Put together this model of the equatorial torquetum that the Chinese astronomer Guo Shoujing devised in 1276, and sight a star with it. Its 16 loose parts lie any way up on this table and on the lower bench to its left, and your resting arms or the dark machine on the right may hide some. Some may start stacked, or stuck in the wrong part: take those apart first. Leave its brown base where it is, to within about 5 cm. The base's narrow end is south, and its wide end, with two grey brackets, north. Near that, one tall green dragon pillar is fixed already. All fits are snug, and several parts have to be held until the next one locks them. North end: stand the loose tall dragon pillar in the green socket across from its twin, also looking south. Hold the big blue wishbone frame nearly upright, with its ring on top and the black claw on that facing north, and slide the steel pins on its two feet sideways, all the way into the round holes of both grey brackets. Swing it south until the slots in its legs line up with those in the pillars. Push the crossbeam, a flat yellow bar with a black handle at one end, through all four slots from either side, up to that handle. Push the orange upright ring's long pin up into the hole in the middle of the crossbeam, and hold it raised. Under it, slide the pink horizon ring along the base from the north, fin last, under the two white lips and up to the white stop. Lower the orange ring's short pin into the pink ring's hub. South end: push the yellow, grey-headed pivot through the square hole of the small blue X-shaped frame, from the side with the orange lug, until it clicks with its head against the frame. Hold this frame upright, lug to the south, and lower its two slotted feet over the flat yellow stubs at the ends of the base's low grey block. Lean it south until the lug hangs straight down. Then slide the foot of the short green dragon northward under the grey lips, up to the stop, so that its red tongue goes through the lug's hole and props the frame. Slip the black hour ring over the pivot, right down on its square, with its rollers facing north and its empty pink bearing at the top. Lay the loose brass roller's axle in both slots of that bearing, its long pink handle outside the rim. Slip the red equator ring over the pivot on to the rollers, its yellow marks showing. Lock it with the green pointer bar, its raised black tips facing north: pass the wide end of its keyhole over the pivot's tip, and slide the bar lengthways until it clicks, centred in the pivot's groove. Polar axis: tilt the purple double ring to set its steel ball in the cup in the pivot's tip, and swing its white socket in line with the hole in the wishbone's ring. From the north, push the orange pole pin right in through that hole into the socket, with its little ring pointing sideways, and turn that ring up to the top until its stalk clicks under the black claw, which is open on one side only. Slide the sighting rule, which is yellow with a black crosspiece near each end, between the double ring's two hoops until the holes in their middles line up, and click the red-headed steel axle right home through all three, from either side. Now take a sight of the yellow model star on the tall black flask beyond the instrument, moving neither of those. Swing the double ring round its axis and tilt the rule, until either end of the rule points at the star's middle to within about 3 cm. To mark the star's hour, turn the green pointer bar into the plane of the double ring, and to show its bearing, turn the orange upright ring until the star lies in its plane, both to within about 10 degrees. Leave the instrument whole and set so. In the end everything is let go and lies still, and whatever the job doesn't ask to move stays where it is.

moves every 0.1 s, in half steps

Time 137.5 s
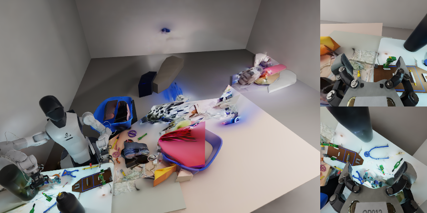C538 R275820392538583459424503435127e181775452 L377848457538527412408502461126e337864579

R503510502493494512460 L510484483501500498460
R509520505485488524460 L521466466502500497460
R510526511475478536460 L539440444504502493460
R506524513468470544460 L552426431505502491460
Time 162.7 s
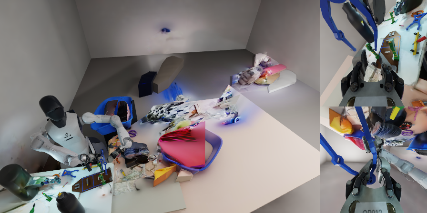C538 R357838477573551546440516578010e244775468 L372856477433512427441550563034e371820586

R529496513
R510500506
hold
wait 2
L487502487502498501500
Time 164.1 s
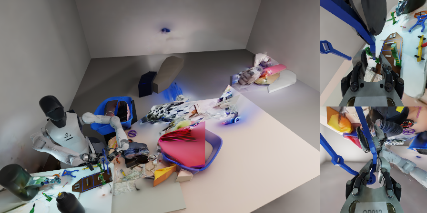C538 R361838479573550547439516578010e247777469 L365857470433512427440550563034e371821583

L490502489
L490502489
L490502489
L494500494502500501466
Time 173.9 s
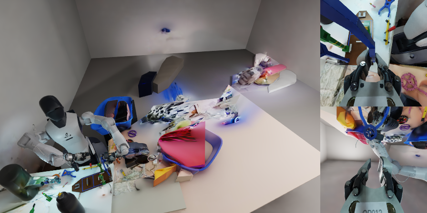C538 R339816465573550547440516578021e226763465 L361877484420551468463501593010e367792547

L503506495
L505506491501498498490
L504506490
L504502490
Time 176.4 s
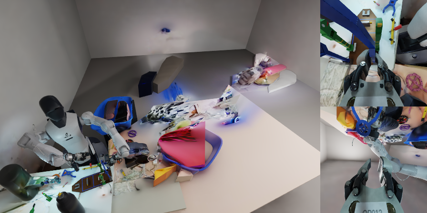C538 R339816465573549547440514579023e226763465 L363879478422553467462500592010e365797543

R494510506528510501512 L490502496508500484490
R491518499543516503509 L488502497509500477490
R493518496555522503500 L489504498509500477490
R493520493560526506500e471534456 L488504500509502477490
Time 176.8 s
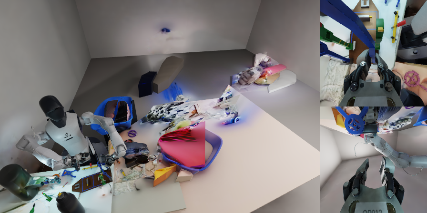C538 R338818466579534550451487586033e223766461 L362879477430565470461501592010e364788544

R493522493560530509500e464536455 L490504501511502478490e477450484
R495514497561530507500 L491504499511500478490e472448476
R496514500560530509500 L490504501511500478490
R495516497559534510500 L490506501509502477490
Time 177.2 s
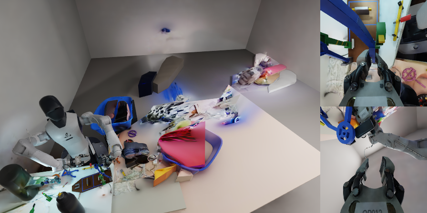C538 R338821465589519541474447581033e218771454 L360880477441577475461500592010e360779541

R495516497557534511500 L491506499509502477490
R496514500557534511500e471516482 L491506499509502477490e461460472
R497512498557536511500 L491506499509500477490e456460468
R496510500557536511500 L493506500512500477490
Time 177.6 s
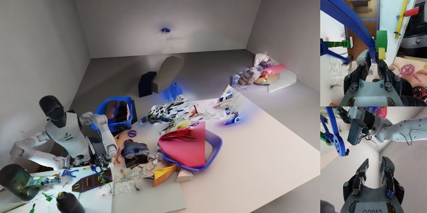C538 R338823463597513522498417556033e213774451 L358881476454587480461500592010e353772536

R497510501557534511500 L493506500511502478490
R497508501557536511500 L496502502506502487490
R497508501557536511500
R498506503556534508500 Le487494490
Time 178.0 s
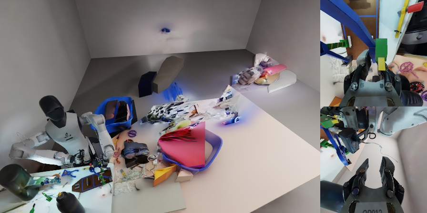C538 R338825462599517502516403516033e210777449 L358882476460590484462500592010e349769534

R499506502556534508500 Le484494488
R498506503559532508500
R498502503560530506500
R499502502561528504500
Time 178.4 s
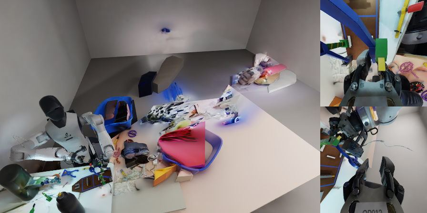C538 R338826461596524488521405475033e209781447 L358882476461591484462500592010e348769532

R501500503562526503500
R500502500562528503500
R498502499561528504500 Le487498490
R497502498562528505500e505504499 Le486496489
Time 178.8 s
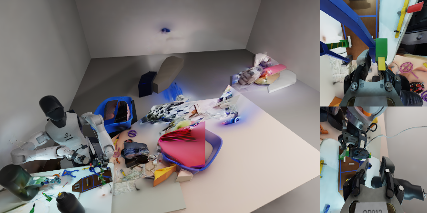C538 R337828461591537482513432428033e210788444 L358882476460590484462500592010e347768531

R496502495561530507500e505494503
R497500493556532508500
R497502493557532507500
R495506497557534507500e509502501
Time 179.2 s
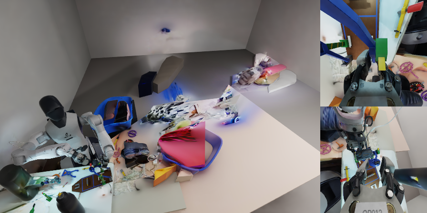C538 R336831460584551481497470405033e211789444 L358881476461590484462500592010e346768531

R493508493559536508500e508494502
R494502491552536506500
R493504489553538505500 Le487498490
R491512495556538504500 Le487498487
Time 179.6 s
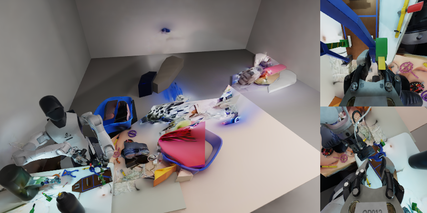C538 R334833458577562482475504403033e213791444 L358881476460590484462500592010e345768530

R491512495557540502500e502516497
R491512495556540501500e499514497
R489510487551542501500
R489512491552544499500
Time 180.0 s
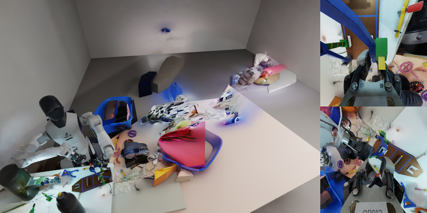C538 R331837457571569488448539424033e213796442 L358881476461591484462500592010e344768529

R491514492553544497500e492508498
R494514491546538498500
R496518488540536496500 Le489500491
R500518496530526497500 Le487500490
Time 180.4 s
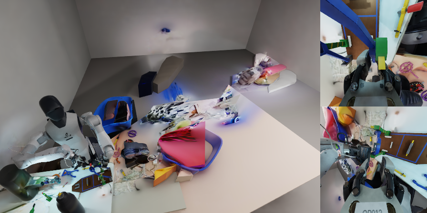C538 R329841457569572493431562462033e212799442 L358881476461590484462500592010e343768529

R503516499520518498500e499494502
R503506499509510496500e499488502
R500502493
hold
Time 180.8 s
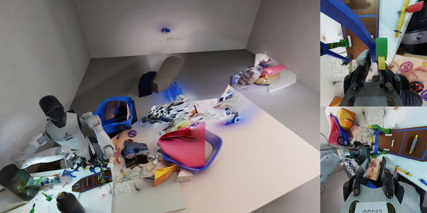C538 R329843457570571493430565470033e212799442 L358881476461591484462500592010e343768528

hold
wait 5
R507510500
R514520499
R518528502502502501500e521480508
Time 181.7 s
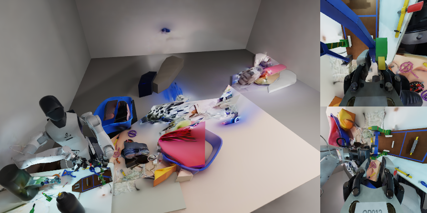C538 R331845457570571493431566471033e213799442 L358881476461591484462500592010e343768528

R518528502e522470511
R519522493
R516520493
R513516498e519474511
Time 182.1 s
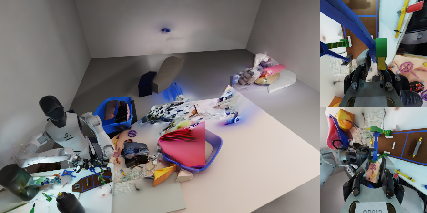C538 R335849457570571493431566471033e217795443 L358881476461591484462500592010e343768528

R510516499e517464515
R509510494
R510510495
R510512499e518474513
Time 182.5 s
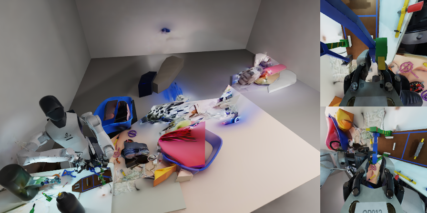C538 R337851456570571493430566471033e219791445 L358881476461591484462500592010e343768528

R509512501e517466518
R503506495497502501466
R502502497497502501466
R501502498500500500478
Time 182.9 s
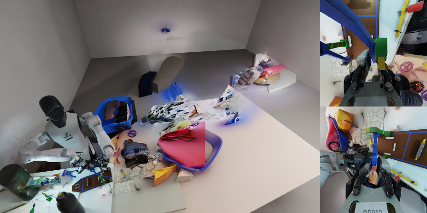C538 R337852456570571492430566472011e221787447 L358881476461591484462500592010e343768528

R500502500500500500490
R499502502500500500490
R499502502499500502490
hold
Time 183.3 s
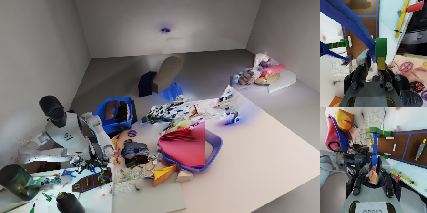C538 R338852456570571492430566471011e221787447 L358881476461591484462500592010e343768528

hold
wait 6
L500500500500500500514
L500500500500500500512
L500500500500500500510
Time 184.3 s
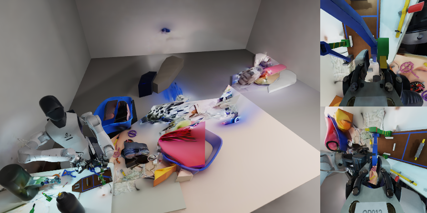C538 R337852456570571492430565471011e221787447 L358881476461591483462500592021e343768528

L498504503
L498504503
L498504503
L498504503
L498504503
hold
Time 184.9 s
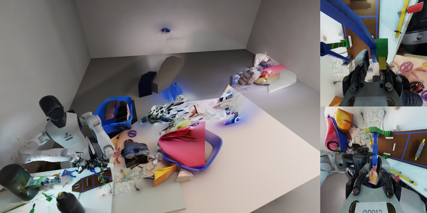C538 R337852456570571492430565471011e221787447 L358881476461590484462500592021e343768528

L507486504
L513472506
L522456506
L525452506
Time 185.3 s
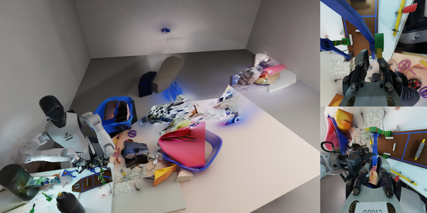C538 R337852456570571492430565471011e221787447 L359877477460590484462499593021e343766530

L523456505
L520462503e486482503
L512478503e488490497
L511492502
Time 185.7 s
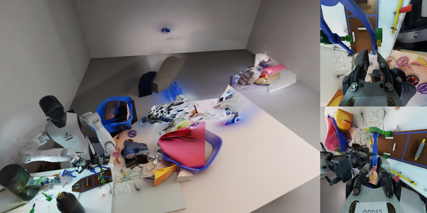C538 R337852456570571492430565471011e221787447 L362870478460590484462500592021e341763531

L504498500
hold
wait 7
L498508522499516497518
L497516547499532497518
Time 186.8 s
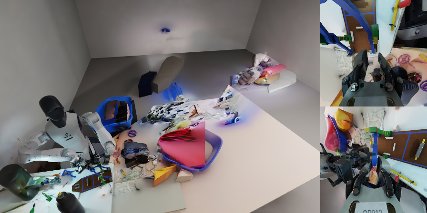C538 R337852456570571492430565471011e221787447 L363871481461591487470501595032e342762532

L492526575498546499511
L490532590497558498500
L486536604497566498500
L487538609497568498500
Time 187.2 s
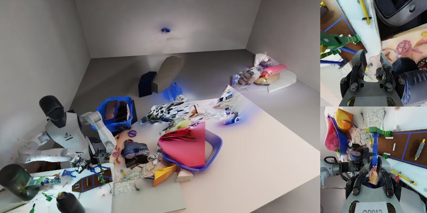C538 R337852456570571492430565471011e221787447 L362878498462592502514504599039e344761535

L488538612497568498500
L489538610497568498500
L489538610498566496500
L488538612498566496500
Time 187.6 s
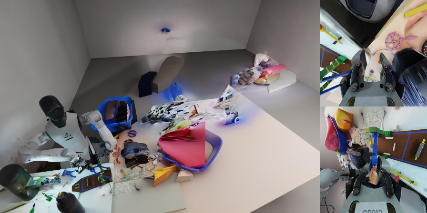C538 R337852456570571492430565471011e221787447 L361885518470594517561505579039e343759536

L486538611498568496500
L488538612498568496500
L485538613498568496500
L484536614499568497500
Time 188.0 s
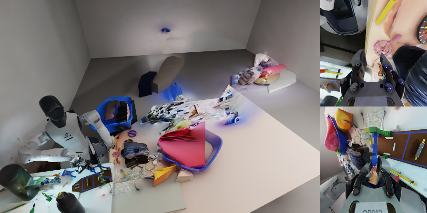C538 R337852456570571492430565471011e221787447 L359893538487596526593503537039e340758533

L483536616499568497500
L482540618499566497500
L482536611499560497500
L481532601501554498500
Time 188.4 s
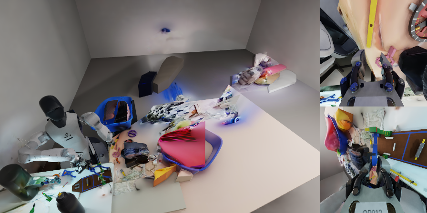C538 R337852456570571492430565471011e221787447 L356900558504597526599499489039e339763529

L485524578501540498500
L486518557502526501500
L493508531502512501500
L494502513
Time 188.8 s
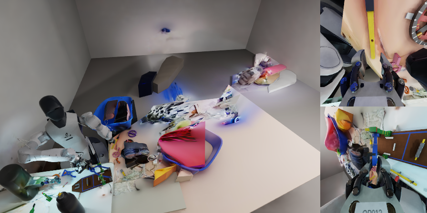C538 R337852456570571492430565471011e221787447 L354903567508596525596499473039e342769526

hold
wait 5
L499520506
L499540513502498501500
L498544515
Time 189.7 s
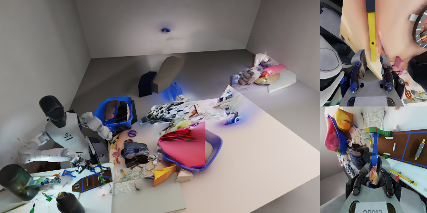C538 R337852456570571492430565471011e221787447 L354907569508596526596499474039e344773526

L499540513502496501500
L501536510e512544488
L501534510e507542488
L502520508
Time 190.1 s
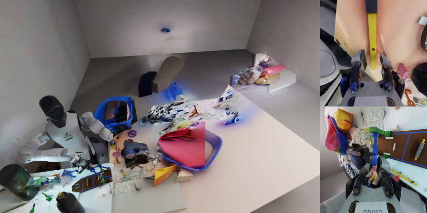C538 R337852456570571492430565471011e221787447 L354914571507596527597500475039e347781524

L502510504
L503504499500500500461
L501504498500500500461
L500502500500500500474
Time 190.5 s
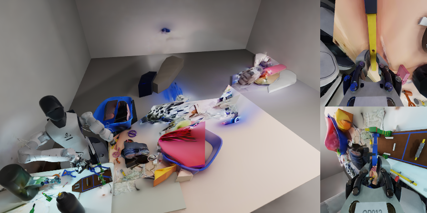C538 R337852456570571492430565471011e221787447 L354915571507596527597500475016e347782524

L500502500500500500485
L500502500500500500485
L500502500500500500485
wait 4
L500488500
L500474500
L503464499
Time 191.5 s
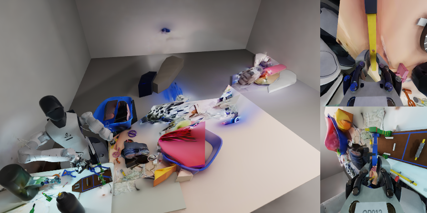C538 R337852456570571492430565471011e221787447 L354912571507596527597500475016e346780524

L503464499
L503464499e472472492
L503466499e470474491
L504478500
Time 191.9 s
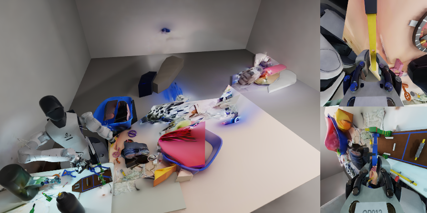C538 R337852456570571492430565471011e221787447 L354906571507596527597500475016e342775523

L503492499
hold
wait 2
L499494471499498497490
L497488444499496497490
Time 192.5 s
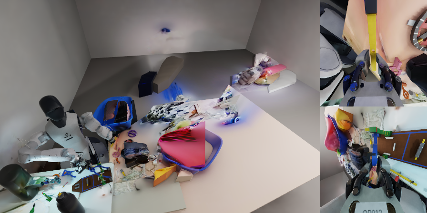C538 R337852456570571492430565471011e221787447 L354904569508596528597499477016e339772523

L489478407498488492490
L488472385497478486490
L480464368493466481490
L476456366493454477490
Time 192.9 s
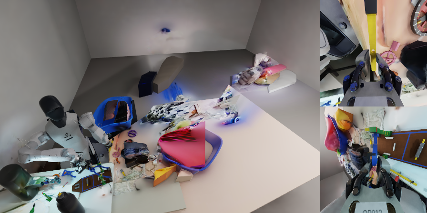C538 R337852456570571492430565471011e221787447 L352898548512595529599487500016e328761523

L468452365492456490490
L464450368491460504490
L467446370491468511490
L470442369492478514490
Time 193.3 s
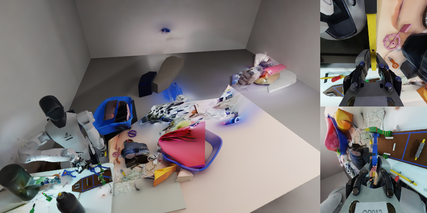C538 R337852456570571492430565471011e221787447 L345888525501596529595490528016e322753528

L476438370492484514490e506480525
L480438371491488511490e508488517
L489442381493492507490
L495446394494496506490
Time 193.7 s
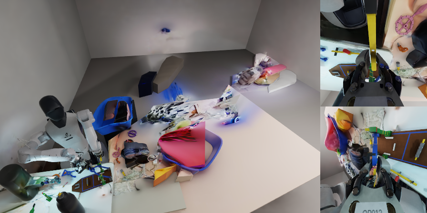C538 R337852456570571492430565471011e221787447 L342876502492596525593498536016e323751530

L501462421
L501474444
L500488474
L500496488
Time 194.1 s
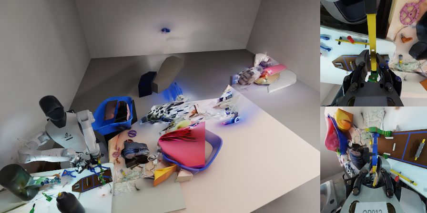C538 R337852456570571492430565471011e221787447 L342871492491597524593499537016e323752529

hold
hold
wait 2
L502502497
L505504491
